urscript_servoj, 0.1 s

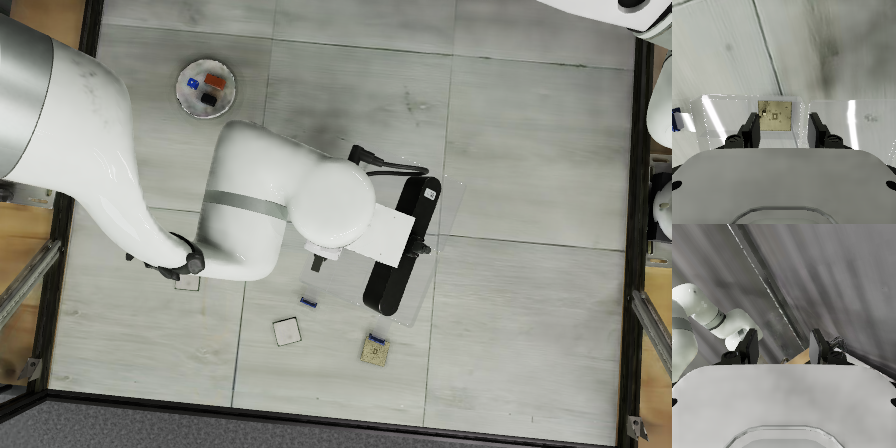R joints -6 -9 -8 20 2 -61 28, 147 -56 403, 30 96 -1, 83 -26 -50, 51. L joints -8 24 -1 64 -3 39 9, -79 20 51, 0 0 -100, 96 -27 0, 48. Camera -123 13 708, 7 1 -100, 10 -100 0
servoj([-0.0976, -0.1616, -0.1422, 0.3564, 0.0339, -1.0718, 0.4864]) # right
rq_move(109) # right
servoj([-0.1462, 0.4266, -0.0106, 1.1230, -0.0495, 0.6852, 0.1621]) # left
rq_move(118) # left

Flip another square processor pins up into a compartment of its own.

rq_move(104) # right
servoj([-0.0861, 0.3675, 0.0265, 1.0873, -0.0691, 0.7105, 0.1743]) # left
rq_move(119) # left
